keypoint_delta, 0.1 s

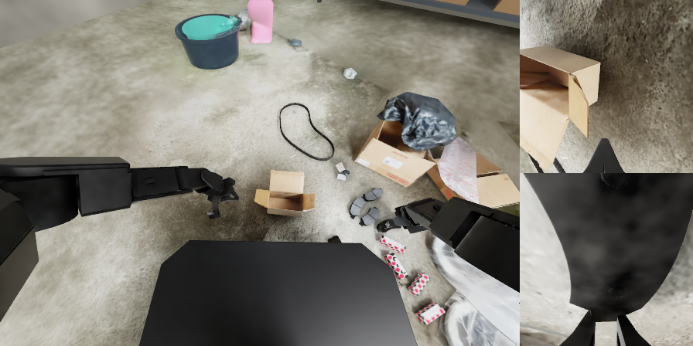R 595 747 198, 37 93 5, -18 1 98, 14. L -103 613 260, 57 82 -3, -82 58 3, 0. Base. Camera 768, -2 86 52, 100 2 0

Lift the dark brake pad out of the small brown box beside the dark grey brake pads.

R495503501495501514500500486 L500500500 B500500499
